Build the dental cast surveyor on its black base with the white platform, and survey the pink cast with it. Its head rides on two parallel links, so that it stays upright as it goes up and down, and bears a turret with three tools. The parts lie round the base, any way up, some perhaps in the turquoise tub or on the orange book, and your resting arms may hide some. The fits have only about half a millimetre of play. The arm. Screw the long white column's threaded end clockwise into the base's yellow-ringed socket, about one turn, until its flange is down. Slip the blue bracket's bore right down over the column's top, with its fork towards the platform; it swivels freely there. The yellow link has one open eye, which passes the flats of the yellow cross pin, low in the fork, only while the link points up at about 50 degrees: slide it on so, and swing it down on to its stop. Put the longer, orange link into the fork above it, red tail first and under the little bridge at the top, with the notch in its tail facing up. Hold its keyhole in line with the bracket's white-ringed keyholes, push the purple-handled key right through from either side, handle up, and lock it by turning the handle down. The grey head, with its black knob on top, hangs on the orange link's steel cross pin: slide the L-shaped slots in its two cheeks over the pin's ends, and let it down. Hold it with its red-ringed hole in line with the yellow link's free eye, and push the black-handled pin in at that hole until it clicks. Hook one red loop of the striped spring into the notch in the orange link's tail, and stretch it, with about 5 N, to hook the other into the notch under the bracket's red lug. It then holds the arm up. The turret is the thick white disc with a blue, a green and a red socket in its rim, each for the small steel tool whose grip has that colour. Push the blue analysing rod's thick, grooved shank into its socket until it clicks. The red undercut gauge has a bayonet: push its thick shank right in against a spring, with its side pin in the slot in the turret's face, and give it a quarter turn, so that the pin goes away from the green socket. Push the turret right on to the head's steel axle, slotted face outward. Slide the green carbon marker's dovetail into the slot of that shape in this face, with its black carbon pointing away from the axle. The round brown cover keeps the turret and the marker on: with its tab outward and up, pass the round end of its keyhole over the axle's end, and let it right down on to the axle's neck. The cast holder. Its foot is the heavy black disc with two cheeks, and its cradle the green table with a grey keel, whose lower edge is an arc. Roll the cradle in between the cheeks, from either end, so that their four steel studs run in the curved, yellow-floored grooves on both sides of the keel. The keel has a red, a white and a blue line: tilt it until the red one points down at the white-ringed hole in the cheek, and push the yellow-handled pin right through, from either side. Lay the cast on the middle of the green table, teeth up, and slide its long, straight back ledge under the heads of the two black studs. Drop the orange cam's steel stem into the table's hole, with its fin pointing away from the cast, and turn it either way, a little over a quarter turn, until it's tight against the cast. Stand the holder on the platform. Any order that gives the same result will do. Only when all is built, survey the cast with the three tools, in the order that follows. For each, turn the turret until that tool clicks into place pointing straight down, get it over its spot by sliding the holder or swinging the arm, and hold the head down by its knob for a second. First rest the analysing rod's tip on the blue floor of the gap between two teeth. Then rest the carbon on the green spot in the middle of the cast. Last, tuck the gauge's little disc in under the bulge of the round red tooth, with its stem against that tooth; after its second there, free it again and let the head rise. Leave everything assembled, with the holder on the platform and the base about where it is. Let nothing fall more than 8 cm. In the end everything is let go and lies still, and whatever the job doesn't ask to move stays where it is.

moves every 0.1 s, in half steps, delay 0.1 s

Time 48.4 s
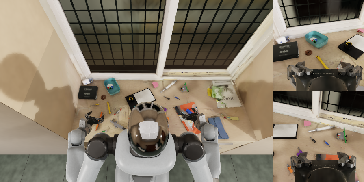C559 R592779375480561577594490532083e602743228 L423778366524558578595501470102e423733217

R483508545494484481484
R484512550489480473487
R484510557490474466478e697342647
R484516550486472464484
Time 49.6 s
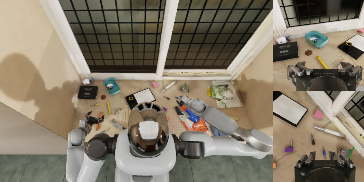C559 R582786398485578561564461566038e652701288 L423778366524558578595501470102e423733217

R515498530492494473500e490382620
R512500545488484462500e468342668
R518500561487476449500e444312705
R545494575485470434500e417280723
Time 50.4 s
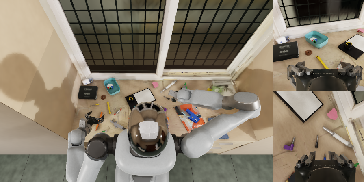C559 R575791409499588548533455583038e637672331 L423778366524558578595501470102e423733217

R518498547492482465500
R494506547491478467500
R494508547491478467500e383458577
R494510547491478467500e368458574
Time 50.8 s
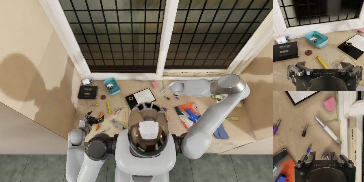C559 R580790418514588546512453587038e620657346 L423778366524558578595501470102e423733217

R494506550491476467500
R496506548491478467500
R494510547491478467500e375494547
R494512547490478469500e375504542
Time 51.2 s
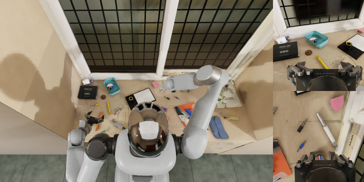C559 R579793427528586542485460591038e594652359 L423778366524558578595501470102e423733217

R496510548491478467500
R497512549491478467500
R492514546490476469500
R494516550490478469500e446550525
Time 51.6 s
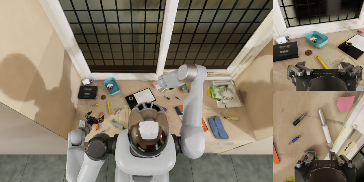C559 R578796435540582541463473589038e573656366 L423778366524558578595501470102e423733217

R496520548491478467500e482566526
R492530546492480470500
R489538544491480472500
R494548540492484480500
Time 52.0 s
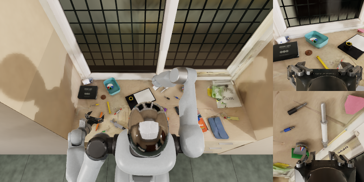C559 R579800443551575543446489583038e566666371 L423778366524558578595501470102e423733217

R499552529496490488500
R503546519497494491500
R502534511497496493500
R503526509
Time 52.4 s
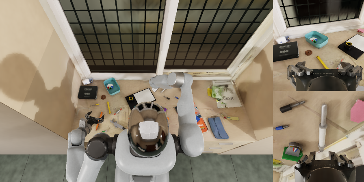C559 R580809449556570545437500578038e566682374 L423778366524558578595501470102e423733217

R503524507e528538502
R504522505e534538500
R507522497
R504514501
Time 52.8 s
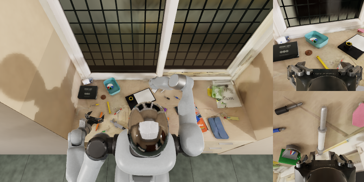C559 R580813450556569546436501577038e569689374 L423778366524558578595501470102e423733217

R505512503
R504512505e526528498
R502514504e531532497
R505516496
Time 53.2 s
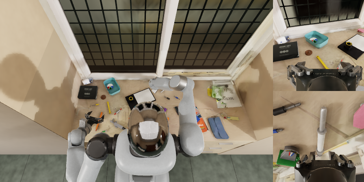C559 R580816451556569546436501577038e571693374 L423778366524558578595501470102e423733217

R504508498
hold
hold
hold
hold
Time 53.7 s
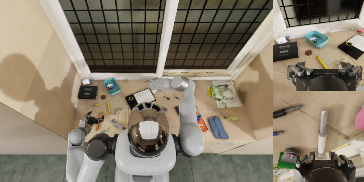C559 R581817451556569546436501577038e573695374 L423778366524558578595501470102e423733217

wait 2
R503506502
R507514505500502500500
R508518506
R507518507501504498500e513536495
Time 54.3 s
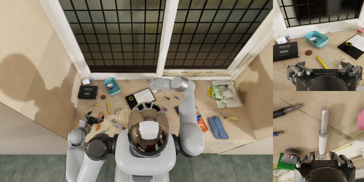C559 R582819451556569545437501578038e574697374 L423778366524558578595501470102e423733217

R504516508e518538495
R506522502
R508514503
R503506502
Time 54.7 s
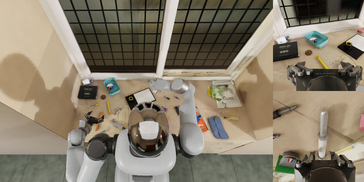C559 R583822452558569544438501579038e576703373 L423778366524558578595501470102e423733217

R502506504e518518495
R504510505e519524494
R506518499
R503512502
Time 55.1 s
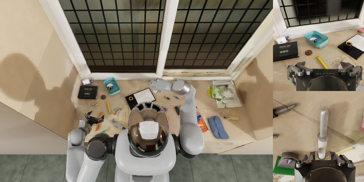C559 R584824453558569544438501579038e577707372 L423778366524558578595501470102e423733217

R500504503
R496502502e508506499
R494500501e508504499
R500502497
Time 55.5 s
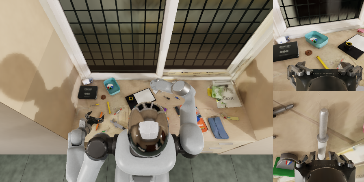C559 R584825454558568545438501579038e578708372 L423778366524558578595501470102e423733217

hold
hold
R498500499500500500463
R498500499500500500463
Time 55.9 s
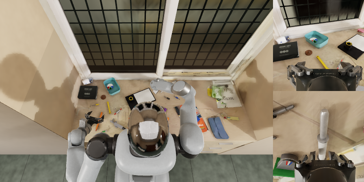C559 R585825454557569544438501579032e578709372 L423778366524558578595501470102e423733217

R500500500500500500474
R500500500500500500480
R498500499500500500480
R498500499500500500480
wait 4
R500472500 L517512514498502499500
R500442500 L532524527497504498500
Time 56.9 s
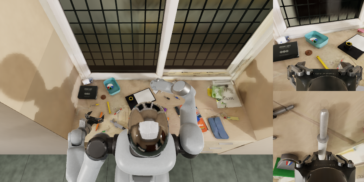C559 R585825454558569544438501579021e578709372 L423778366524558578595501470102e423733217

R490424500498500506490 L544532535494510491500
R479426495496500509490e547448496 L544534535491514489500e418506555
R473434493496500509490e546462493 L537532531491514489500e412494556
R459448486493502517490 L532532525488514489500
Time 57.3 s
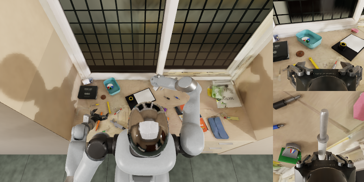C559 R582811452555572542439501579021e585698372 L432784374533559573593494463102e412737227

R448452481490502522490 L527530524486516488500
R445450481490502522490 L528526527489516488500e420484569
R465466490494502513490 L513520516493510493500e434466546
R462472488492502514490e516492494 L514522512490512493500
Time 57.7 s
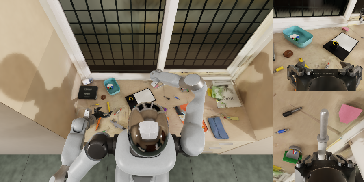C559 R573802448546581536440498580021e591691370 L438789379546561565587483454102e398736240

R449470479488502521490e522494493 L523524516488514489500
R441464480488502524490 L521522522489516488500e433468578
R439464479488504524490 L522526520488516486500e428452586
R437466478487504525490 L517530521485518490500
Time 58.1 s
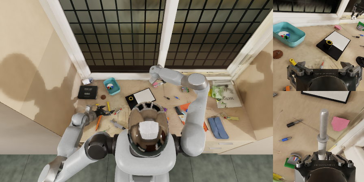C559 R564797444537588529442497581021e594689369 L444792382556561556581473448102e388732250

R442468482488502524490 L519526518486516488500
R442470482488504521490 L518524523488516486500
R438472476487504522490 L523528523486518485500e459462603
R442474482488502524490 L516524526488516489500e466464598
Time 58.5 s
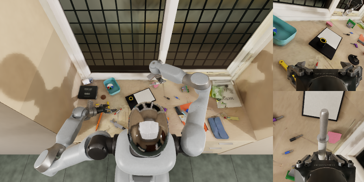C559 R551791438522596519444497583021e595687369 L449796386569559542570461441102e379728267

R442474482488504524490 L513530524487516491500
R442476479487506525490e500492500 L526532526486518485500
R445480481488504521490e497490500 L524528529489514488500
R447478485491502520490 L528532534488512489500e523540575
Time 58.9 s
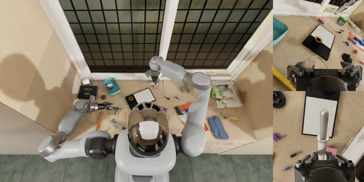C559 R537786432503600507448496585021e596687369 L456802391580555526556448436102e378730287

R436478480487502525490 L537534538488514489500e531540585
R442482479487504522490 L531534536490512490500
R448486481487504522490 L525530530493506493500
R437484475486504524490 L522528528495502497500
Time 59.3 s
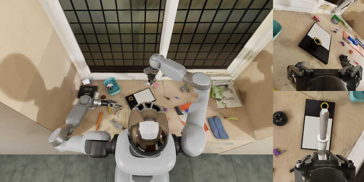C559 R525781427487599498450495587021e596688369 L463807398586550514546440435102e383738301

R443486480488504521490e496504502 L523522523e515506538
R442488479490504522490e494506501 L512512511e502492526
R437488478487504525490 L500506503
R443490480487502522490 L494504501
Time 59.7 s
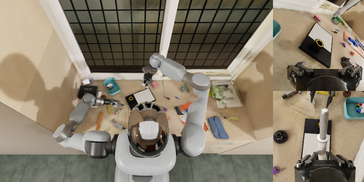C559 R513778422471595489453496588021e595691369 L467811401587549513544438435102e386740307

R445496481488504521490
R432494475487504525490 Le492484511
R440496478487502522490 Le491480513
R442502479487504522490 L496502499
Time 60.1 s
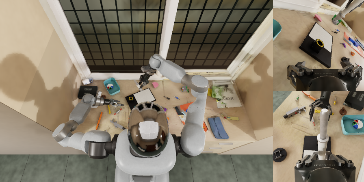C559 R502776417457589482456497590021e595696369 L467811401587548513544438435102e385739308

R434504476486504524490
R441508476487502522490
R449522482491502520490
R458532487491504516490e487532498 Le494484513
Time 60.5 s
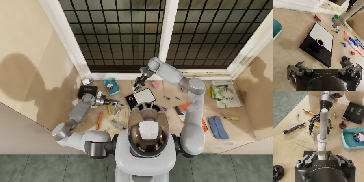C559 R490777412442578474458499591021e592704369 L467811401586549513544438435102e385737309

R463534486491504513490e484530499 Le492480514
R471528492495502511490
R485526497498502506490
R493522500
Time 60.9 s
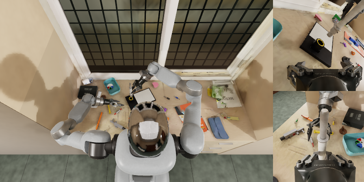C559 R484783410436571471459500591021e590710369 L467811401586549513545438435102e383735310

R496518502
R496518502 Le495488511
R496516502 Le495484511
R497514500
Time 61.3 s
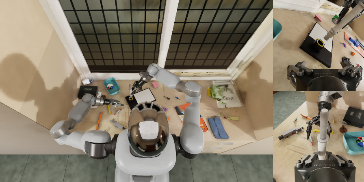C559 R484787410435571472460500592021e589712368 L467811401586549513545438435102e383734310

R498512503
R498512503
R496510502
R497504500
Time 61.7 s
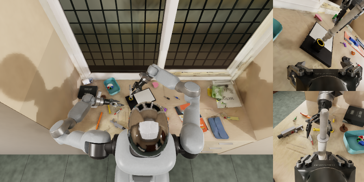C559 R484789410435571472460500592021e588713368 L467811401586549513545438435102e383733311

Le499492509
Le499492509
hold
hold
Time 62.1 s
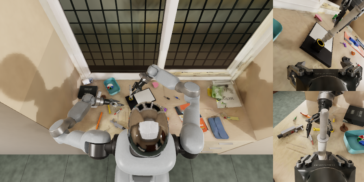C559 R484789410435571472460500592021e588713368 L467811401586549513545438435102e382732312

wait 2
R496506502
R494514501500500497490
R496518499
R498520499
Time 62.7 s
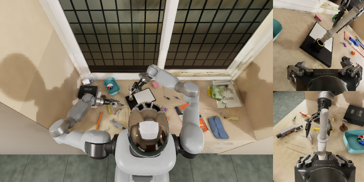C559 R483791410436571472460500592021e587714368 L467811401586549513545438435102e382732312

R502518501
R502516501
R499512502
R499514502
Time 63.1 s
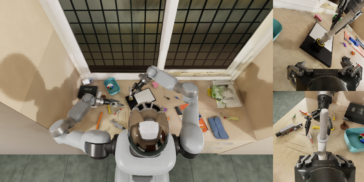C559 R483793410436571472460500592021e586715368 L467811401586549513545438435102e382732312

R500514500
R500514500
R500508500
R500504500
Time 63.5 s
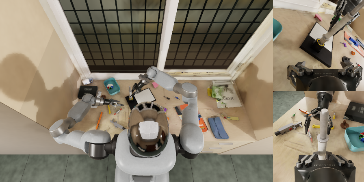C559 R483796410436571472460500592021e585716368 L467811401586549513545438435102e382732312

hold
hold
R500506500500500500506
R500510500
R500514500
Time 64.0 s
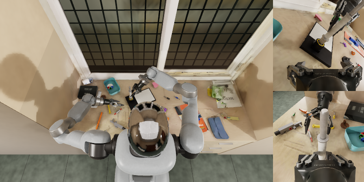C559 R483796410436571472460500592021e585716368 L467811401586549513545438435102e382732312

R500514500
R500512500
R499512502
R499510502500516500500
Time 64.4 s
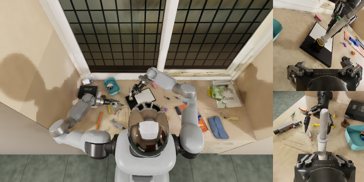C559 R483799410436571472460500592022e585718368 L467811401586549513545438435102e382732312

R500506503500532500500
R501498498499536502500
R501498498500536500500
R501498498500536500500
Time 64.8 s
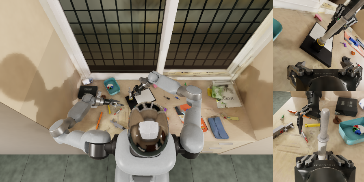C559 R482800411431571486480501598022e594720364 L467811401586549513545438435102e382732312

R501498498502536501500e554532462
R501498498502536501500e547536460
R501498498499536502500
R501498498500536500500
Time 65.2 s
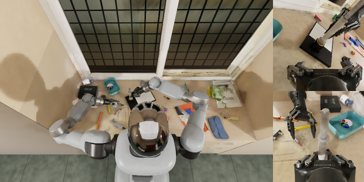C559 R481800412430572503504500600022e603724358 L467811401586549513545438435102e382732312

R501498498502538501500
R501498496502536501500
R502500497499536502500e514526476
R501500498499536502500e508522481
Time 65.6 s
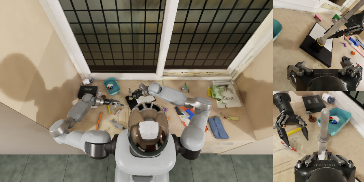C559 R481800413434571524535500594022e608733351 L467811401586549513545438435102e382732312

R502500497501536498500
R501500496500536500500
R500500497500536500500
R500500497500536500500e482528487
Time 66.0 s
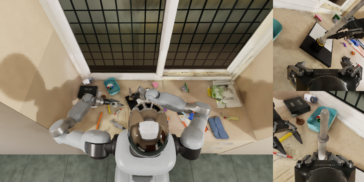C559 R481800414443571541559500581022e607740346 L467811401586549513545438435102e382732312

R500500497500536500500e477524494
R500500497500536500500
R500500497500536500500
R497500498500536500500e461528497
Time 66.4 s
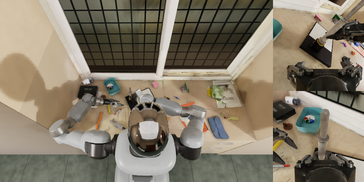C559 R481801415457572555578500562022e602747343 L467811401586549513545438435102e382732312

R498502499499536502500e459518506
R498500499500534500500
R498502499500536500500
R498502499500536500500e442520503
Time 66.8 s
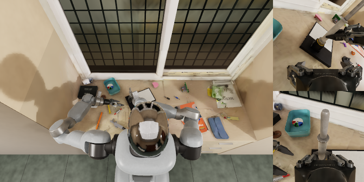C559 R482801416473571564592500539022e592753343 L467811401586549513545438435102e382732312

R498504499500538500500e441514508
R497502500500536500500
R497502500500536500500
R497502500500520500500
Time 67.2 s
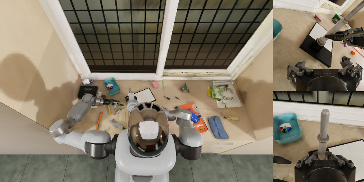C559 R483801417491571570599500512022e581757343 L467811401586549513545438435102e382732312

R496502499
hold
hold
L499476492500502500500
L496452485503504500500
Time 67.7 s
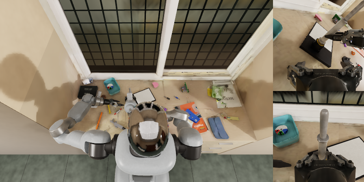C559 R483801417495571570600500507022e577758342 L467810401586549512544438435102e381731311

L492424473510506502500
L493410461515510503500
L497396456525516503500
L499392460529518503500
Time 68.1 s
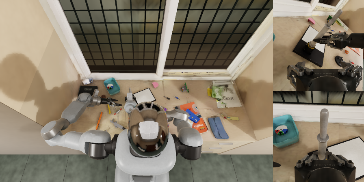C559 R483801417495571570600500507022e577758342 L464795395586550512542445428102e375721305

L501394474531520505500
L504398491533522506500
L505398513534522504500
L504396529534520504500
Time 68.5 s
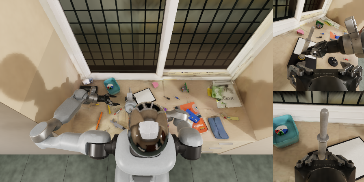C559 R483801417495571570600500507022e577758342 L463777392586550512534461414102e371709300

L506398548531516505500
L508400559528516505500
L510404566522512503500e521542551
L509410567519508501500e523538558
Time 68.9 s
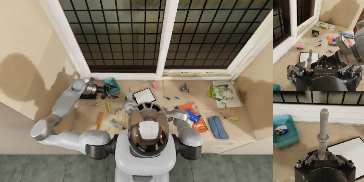C559 R483801417495571570600500507022e577758342 L465757400585551511522483404102e372709304

L505424555510504500500
L502436543504502501500
L500466524
L500490507
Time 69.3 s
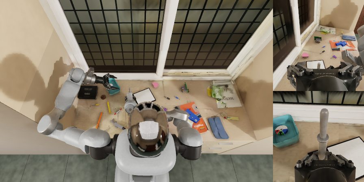C559 R483801417495571570600500507022e577758342 L466741411585551511518491402102e376714314

hold
hold
R500500500500500500515
R500500500500500500515
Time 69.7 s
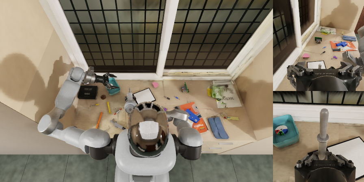C559 R482801417495571570600500507023e576758342 L466740412585551512518492402102e376714315

R503500500500502500512
hold
hold
R503498502
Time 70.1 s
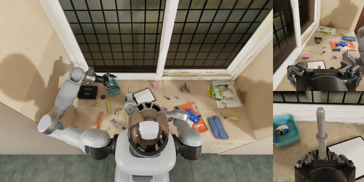C559 R482801417495571570600501506036e577758342 L466740411585551512518492402102e376714315

R503498502
R502494501503484500500
R500492503506468499500
R511490505507462500500
R509488504507462500500
R509488504507462500500
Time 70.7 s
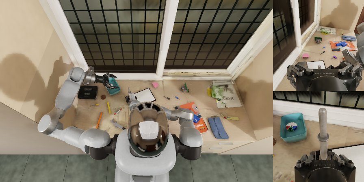C559 R481800416479569569596501528036e588754343 L466740411585551512518492402102e376714315

R505488503507462500500
R509488504507462500500e572436523
R508490503506462502500e566428524
R510488507506462502500
